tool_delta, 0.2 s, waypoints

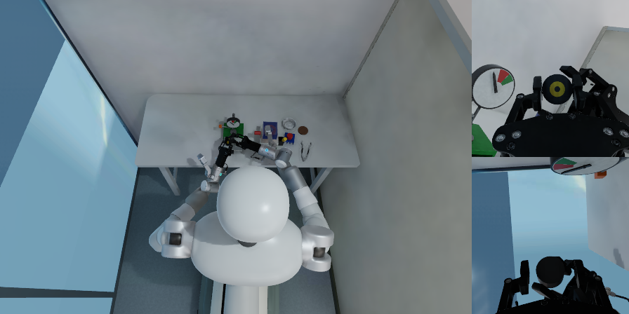R -3 1129 695, -90 1 43, 0 100 -3, 49. L -35 1128 683, 36 -60 72, 51 -51 -69, 31. Camera 1303, 0 89 47, 100 0 0

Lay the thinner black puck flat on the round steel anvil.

R500499504500500501471 L500500500500500500489
